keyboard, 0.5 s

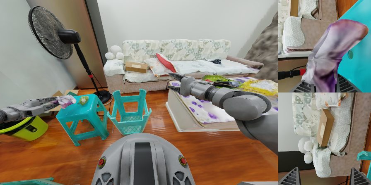R 211 263 464, -34 26 90, 9 97 -24, 83. L -617 419 432, 12 43 89, -2 90 -43, 32. Base. Camera 982, 0 62 79, 100 0 0

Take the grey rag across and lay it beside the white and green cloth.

L> a7 f5 s7 i1 e1 j2 x32
